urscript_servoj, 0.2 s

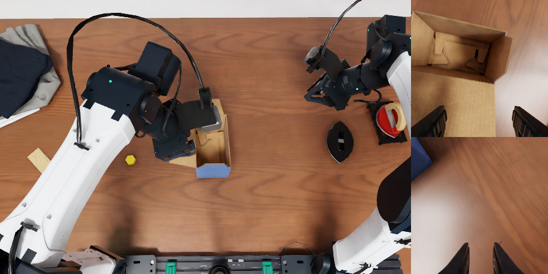R joints -9 110 96 -68 -32 -60, 400 -224 163, 18 50 -85, 81 -56 -15, 20. L joints -25 91 87 -76 21 49, 262 68 217, 1 -40 -92, -97 -24 10, 51. Camera 61 32 795, 34 0 -94, 0 -100 0
servoj([-0.1510, 1.9277, 1.6699, -1.1920, -0.5511, -1.0511]) # right
rq_move(202) # right
servoj([-0.4416, 1.5820, 1.5127, -1.3221, 0.3690, 0.8569]) # left
rq_move(118) # left

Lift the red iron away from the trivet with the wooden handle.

servoj([-0.2349, 1.8570, 1.5999, -1.1456, -0.5187, -0.9852]) # right
rq_move(193) # right
servoj([-0.3401, 1.5864, 1.6287, -1.3928, 0.3314, 0.8196]) # left
rq_move(110) # left
